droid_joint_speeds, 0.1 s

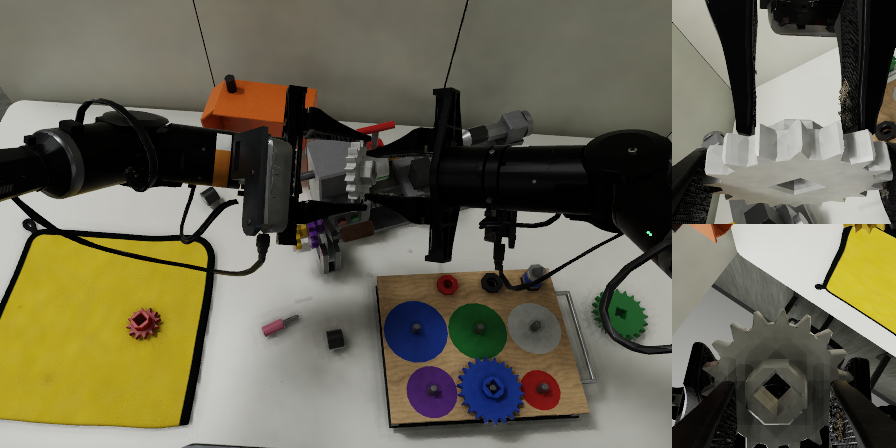R joints 11 84 -55 72 52 36, 323 -80 273, 31 82 -47, -83 -1 -56, 38. L joints -28 106 -66 83 -53 -25, 333 -56 263, 12 -96 -25, -88 1 -48, 67. Camera 6 -54 708, 51 3 -86, 6 -100 0

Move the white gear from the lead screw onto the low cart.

[0.00, 0.00, 0.00, 0.00, 0.00, 0.00, 0.61, 0.00, 0.00, 0.00, 0.00, 0.00, 0.00, 0.74]
